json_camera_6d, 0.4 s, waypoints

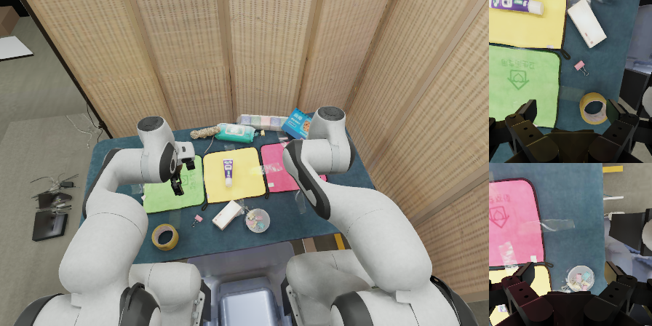R 230 49 971, 1 55 84, 6 83 -55, 85. L -240 72 984, 3 55 84, 26 80 -53, 85. Camera 1153, -2 -54 -84
{"right": {"position": [0.230, 0.049, 0.971], "rotation": [0.998, -0.056, 0.021, 0.058, 0.833, -0.550], "gripper": 0.085}, "left": {"position": [-0.240, 0.072, 0.984], "rotation": [0.964, -0.237, 0.121, 0.264, 0.803, -0.534], "gripper": 0.085}}

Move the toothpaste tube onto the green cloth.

{"right": {"position": [0.230, 0.049, 0.971], "rotation": [0.998, -0.056, 0.021, 0.058, 0.833, -0.550], "gripper": 0.085}, "left": {"position": [-0.169, 0.021, 1.079], "rotation": [0.693, -0.614, 0.378, 0.720, 0.564, -0.403], "gripper": 0.085}}
